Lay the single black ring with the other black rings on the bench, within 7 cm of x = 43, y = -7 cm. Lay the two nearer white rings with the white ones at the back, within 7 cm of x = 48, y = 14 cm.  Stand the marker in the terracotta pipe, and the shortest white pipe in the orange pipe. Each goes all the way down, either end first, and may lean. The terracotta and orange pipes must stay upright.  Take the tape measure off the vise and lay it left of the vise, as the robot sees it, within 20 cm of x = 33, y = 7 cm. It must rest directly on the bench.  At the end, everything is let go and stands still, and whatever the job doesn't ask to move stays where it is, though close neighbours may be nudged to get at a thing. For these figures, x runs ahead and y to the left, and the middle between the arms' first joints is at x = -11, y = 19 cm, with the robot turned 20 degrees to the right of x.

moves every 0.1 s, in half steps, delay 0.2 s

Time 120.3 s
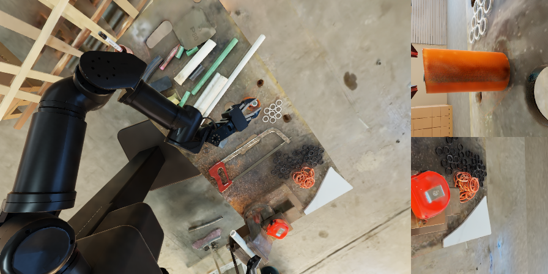C606 R561634089567556549558501419107e454631059 L546665235578544545450500587030e436604249

hold
L499498504
hold
hold
hold
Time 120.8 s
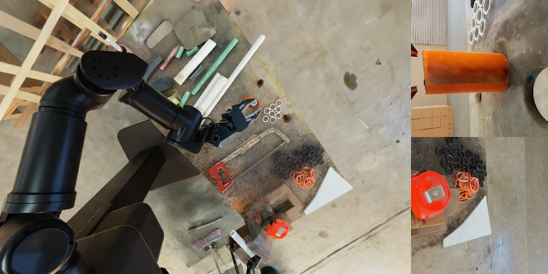C606 R561634089567556549558501419107e454631059 L546665235578544545450500587031e437603249

hold
hold
L491490494
L484478489
L458462469495500503500
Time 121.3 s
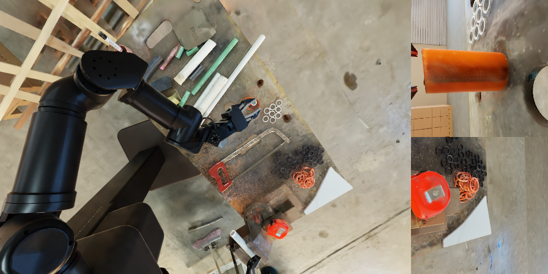C606 R561634089567556549558501419107e454631059 L545664235577544545450500586031e436602250

L439454454492498509500
L422496431477496531500
L415540413463494551500
L418550408459494554505
L424548409459492552505
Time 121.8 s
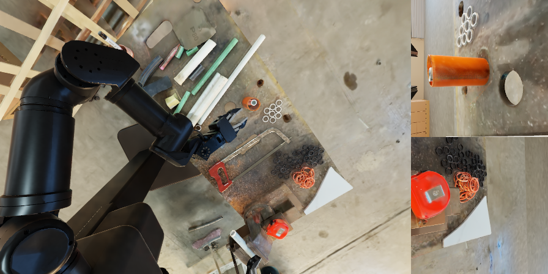C606 R561634089567556549558501419107e454631059 L528664223562567540445501584031e433598253

L424552409459492552505e531502495
L424554409459492554500e536506492
L432558422463494551500
L442564434466494547500
L464552458476494533500
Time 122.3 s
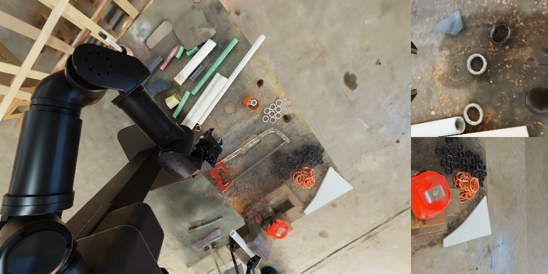C606 R561634089567556549558501419107e454631059 L506679200517598512438502578036e438600251

L481538477487496518500
L494518489494498509500
L499506494
L503500496
hold
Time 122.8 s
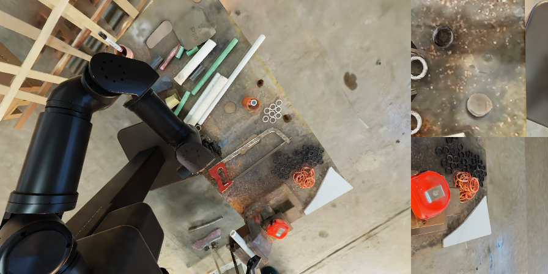C606 R561634089567556549558501419107e454631059 L500687194500600500435500576036e441603249

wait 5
L502514498
L503528496
L501532496
L494530497
L496518499500500500484
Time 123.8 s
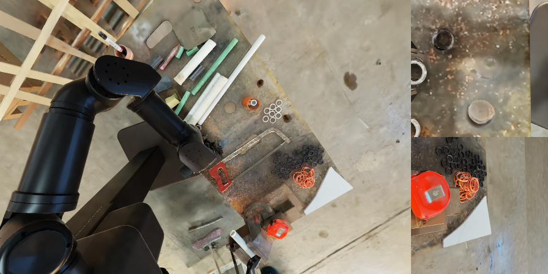C606 R561634089567556549558501419107e454631059 L502691194500600500435500576036e442604248

L496508499500500500484
L496502499500500500488
L496502499500500500495
L496504499500500500495
L496504499500500500495
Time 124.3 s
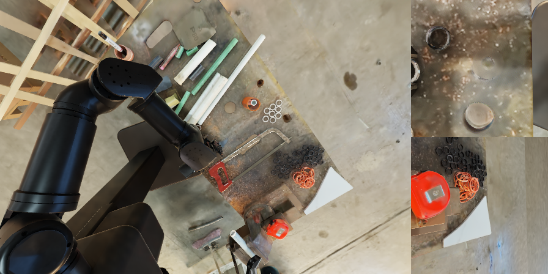C606 R561634089567556549558501419107e454631059 L502692194501600500435501576026e442605247

L496502499500500500505
L496502499
L496504499
L496504499
L496504499
L494504499
L494504499
L496504499
L496486501
L498470502
L542458513503500496500
L587456524505500493500
L627466531508500489500
L640478535508500491500
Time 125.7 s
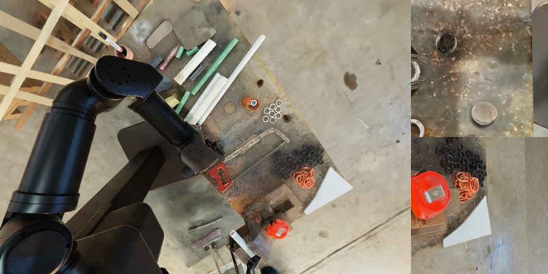C606 R561634089567556549558501419107e454631059 L508686195502600501435500576026e447603246

L644484537506500491500e596476471
L647484540506498491500e599468465
L643486541509500491500
L644486539508500491500
L607514540505498495500
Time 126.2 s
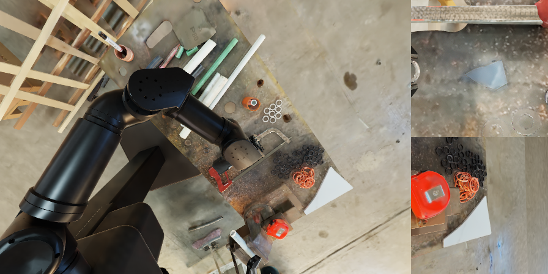C606 R561634089567556549558501419107e454631059 L542683204509599506436501577026e467600238

L574538542
L532544529
L512530514
L503514505502500500514
L500506502502500500506
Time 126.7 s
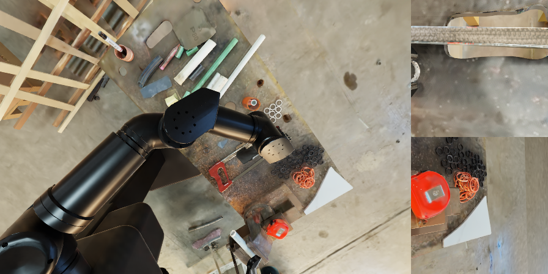C606 R561634089567556549558501419107e454631059 L559690210511599508435501576026e481597226

hold
hold
hold
hold
L495488495
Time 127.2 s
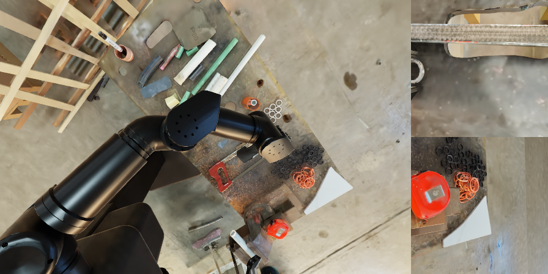C606 R561634089567556549558501419107e454631059 L559690211511599509435501576032e480598227

L489474490
L461460488498484500500
L437454488496468499500
L403470484492450501500
L385484485490436500500
L373496485488432502500
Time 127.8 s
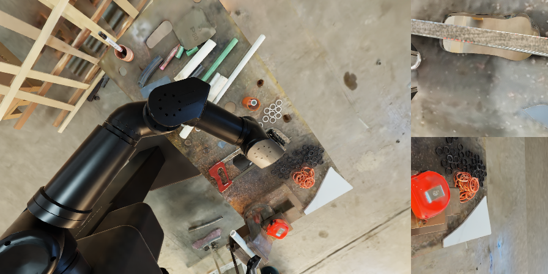C606 R561634089567556549558501419107e454631059 L548681209509599510419501559032e469600236

L373494485489432502500e412522532
L375492486490432500500e423516524
L375492486492432501500
L374498488491432503500
L379500486489432502500
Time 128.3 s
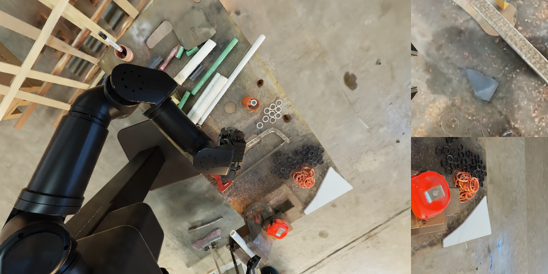C606 R561634089567556549558501419107e454631059 L517679207504600507400504499032e448607243

L398520490489436502500
L415540488491442503500
L445540491493458503500
L467532491495474503500
L488516498498488502500
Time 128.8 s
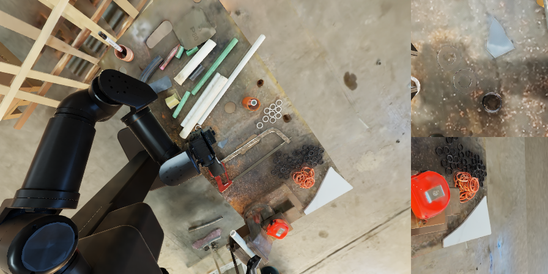C606 R561634089567556549558501419107e454631059 L494685204501600501414501448032e435614241

L494506499
hold
hold
hold
L499510504500506498500
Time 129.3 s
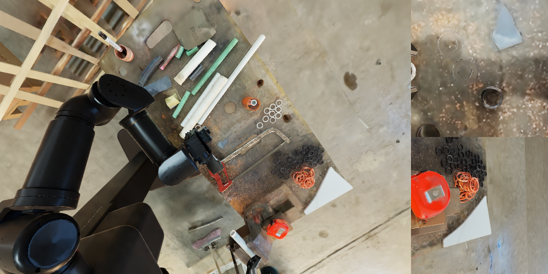C606 R561634089567556549558501419107e454631059 L493687204500600500417500444032e432617238

L495520505500512498500
L489524506500508502500
L493524507500504502500
L497520506
L497518504
L498512502500500500488
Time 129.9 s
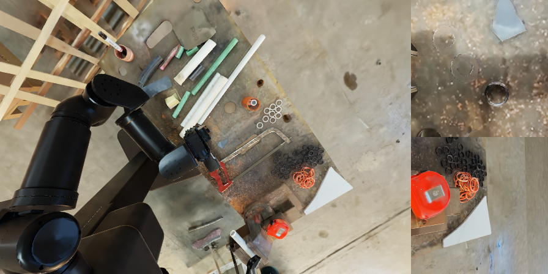C606 R561634089567556549558501419107e454631059 L492692205501600500414501450032e429617238

L500504500500500500488
L498504500502500500491
L498504500502500502495
L496504499500500502495
L498504500500500500495
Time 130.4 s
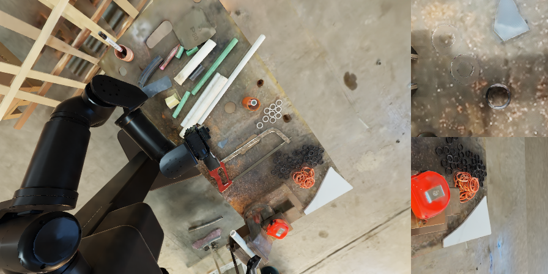C606 R561634089567556549558501419107e454631059 L492692205501600500414501449025e428618237

L496504499500500500505
L496504501
L496504501
L496504499
L496504499
L496504499
L496504501
L496504501
L499492496
L499478492
L519462493502522500500
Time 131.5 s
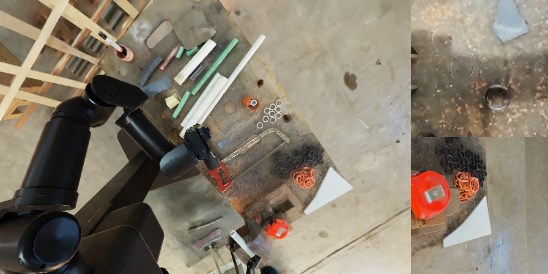C606 R561634089567556549558501419107e454631059 L492692205501600500414500449025e430617238

L539452496504542499500
L575464512509558495500
L600482522509566495500
L610490532511566498500
L614488535511564498500
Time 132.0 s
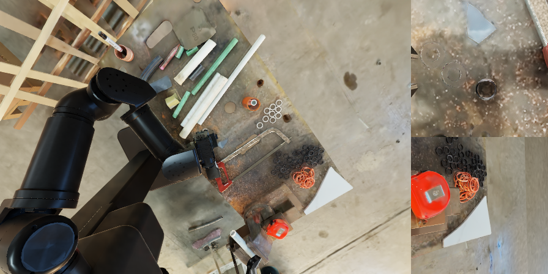C606 R561634089567556549558501419107e454631059 L504685204501600502401502487025e439611243

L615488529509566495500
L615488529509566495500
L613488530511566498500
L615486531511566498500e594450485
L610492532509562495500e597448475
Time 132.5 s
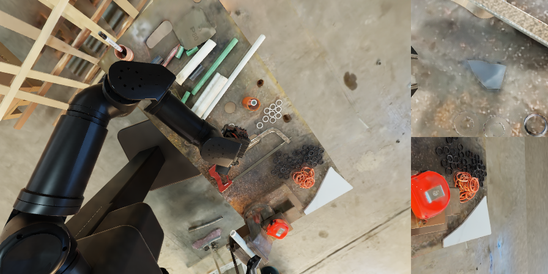C606 R561634089567556549558501419107e454631059 L531684210506600507412502547023e456602243

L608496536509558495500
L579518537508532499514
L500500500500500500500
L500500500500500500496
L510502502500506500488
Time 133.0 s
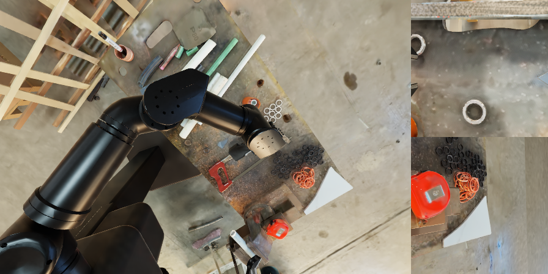C606 R561634089567556549558501419107e454631059 L550684214511599508433501575032e473594237

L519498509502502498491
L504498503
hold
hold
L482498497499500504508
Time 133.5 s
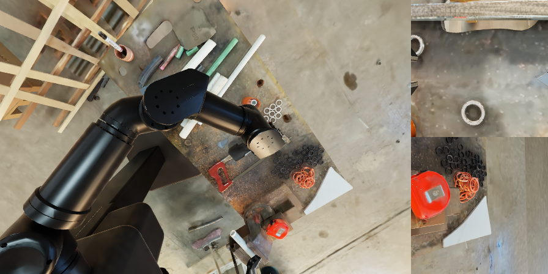C606 R561634089567556549558501419107e454631059 L551685214511599507436502576021e473595238

L465496492497500506508
L429504489492500511515
L401510488490500515511
L414514496492500513507
L441514501492500509500
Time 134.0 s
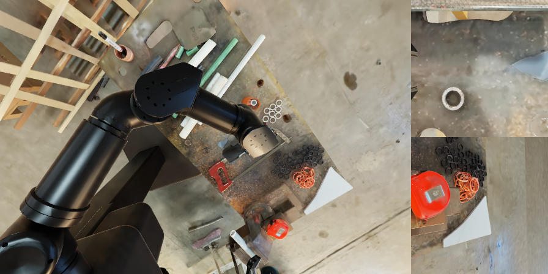C606 R561634089567556549558501419107e454631059 L538685213504600503436501577036e468595241

L473508502
L489504502
hold
hold
L499514496
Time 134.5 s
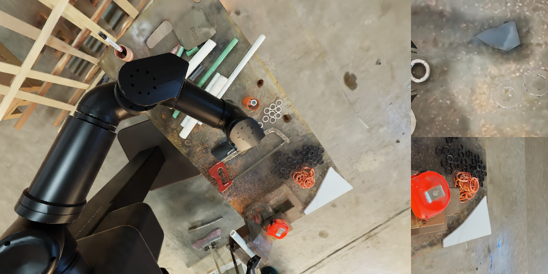C606 R561634089567556549558501419107e454631059 L531687213500600500436500576037e462596245

L497528495
L495534495
L496530497
L498516498500500500483
L498506498500500500483
L498502498500500500487
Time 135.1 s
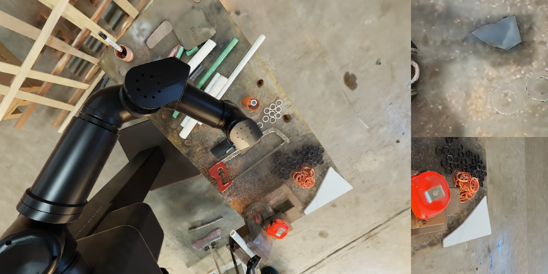C606 R561634089567556549558501419107e454631059 L531692212501600500435501576033e463597243

L500502500500500500495
L500502500500500500495
L500502500500500500495
L500502500500500500505
L498502500
hold
L500500500
L500486500502500500500
L502472500502500498500
L536456506506500491500
L571444513510498487500
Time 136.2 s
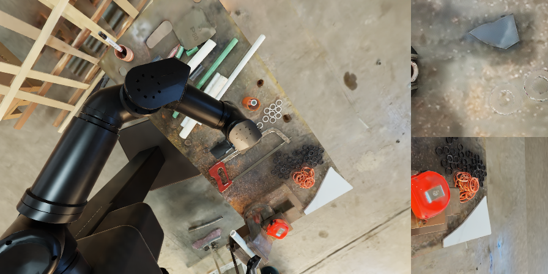C606 R561634089567556549558501419107e454631059 L530691212500600501436500577026e465597242

L607454517510500485500
L626472522511500484500
L596506530508498491500
L562534530
L526538525
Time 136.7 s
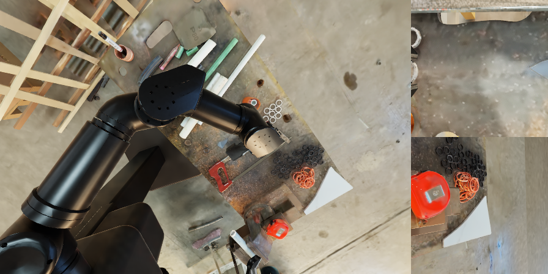C606 R561634089567556549558501419107e454631059 L553684216511599508436501576026e473594237

L510526512
L504512503500500500514
L500504502500500500506
hold
hold
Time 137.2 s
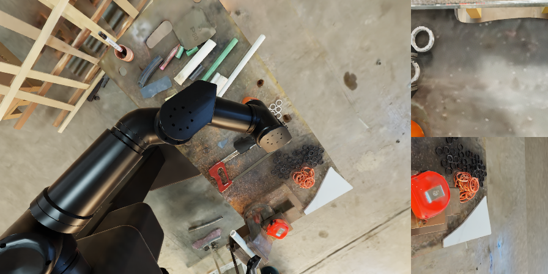C606 R561634089567556549558501419107e454631059 L556691219511599509435500576034e479595230

hold
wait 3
L497484495
L491470491
L460458469
L433454449498500502500
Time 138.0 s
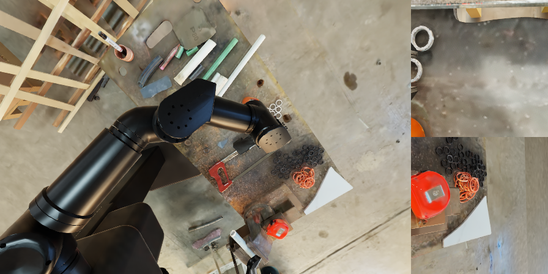C606 R561634089567556549558501419107e454631059 L554688219510599509435500576032e476595233

L402472427493502505500
L390486417491502507500
L380494416493502507500
L380494416493502507500e449504528
L380494416493502507505e458502522
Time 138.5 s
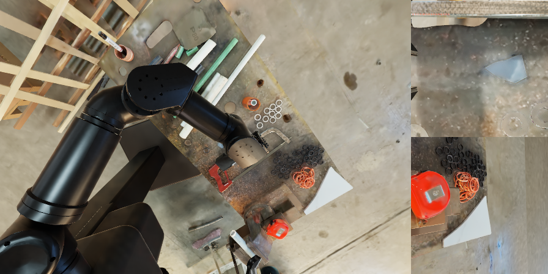C606 R561634089567556549558501419107e454631059 L532681203507600506434500575032e463596244

L377494419495504507505
L389514425493504507505
L398534431492502509500
L428540454495500507500
L456536471
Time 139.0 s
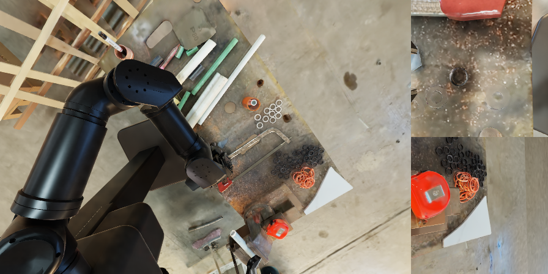C606 R561634089567556549558501419107e454631059 L506682185503600501435501576037e453600247

L484520487
L493508495
hold
hold
L502516498
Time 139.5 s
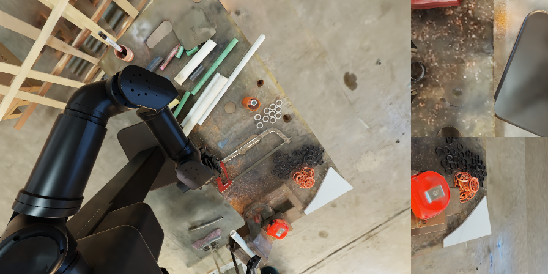C606 R561634089567556549558501419107e454631059 L500687181501600500435501576037e451603245

L502530500
L498532500
L498528500
L498516498500502502481
L498508500500502502481
L498502498500500500486
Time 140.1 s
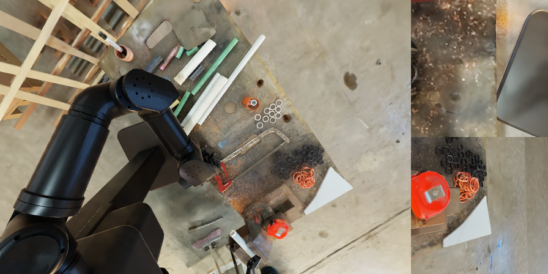C606 R561634089567556549558501419107e454631059 L501693182500600500435500576033e452605244

L498504500500500500495
L496504499500500500495
L496504499500500500495
L496504499500500500505
L496504499
L496504499
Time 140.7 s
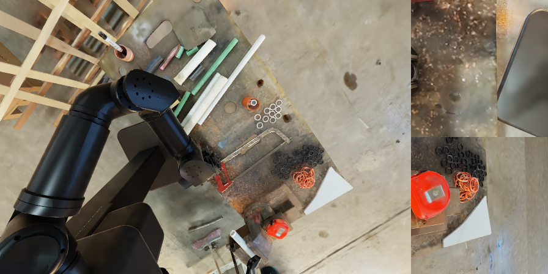C606 R561634089567556549558501419107e454631059 L501692181501600500435501576024e452604244

L496504499
L496504499
L496504499
L496504499
L496504499
L496490499502504498500
L496476499503506496500
L514444500504516488500
L534422501505524481500
L583444501506530475500
L621476505508530475500
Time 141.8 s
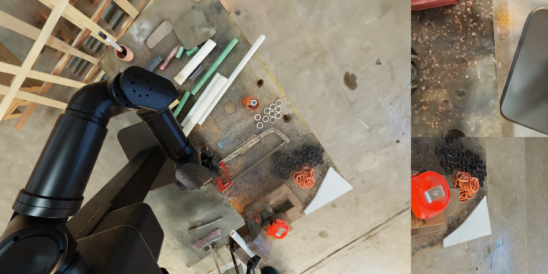C606 R561634089567556549558501419107e454631059 L503683181508600502444503583024e454602245

L639492506510528475500
L639494506508528475500
L637496506508528475500e576466470
L636496508510528475500e575464463
L636494508512530476500
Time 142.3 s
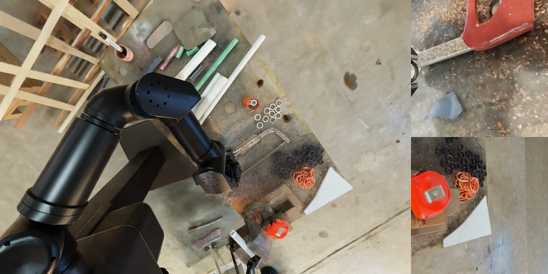C606 R561634089567556549558501419107e454631059 L535681181531595502469508595024e467596240

L636494508510528475500
L635494508510526475500
L633496507510526477500
L629502505510528477500
L629504507512526478500
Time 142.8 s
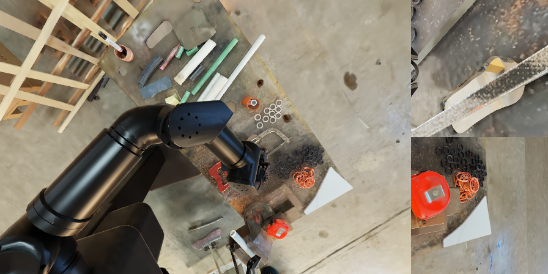C606 R561634089567556549558501419107e454631059 L569680181551586497497505600024e483591228

L594526505508514489500
L564544502
L528544502
L506534501
L500518502500498500514
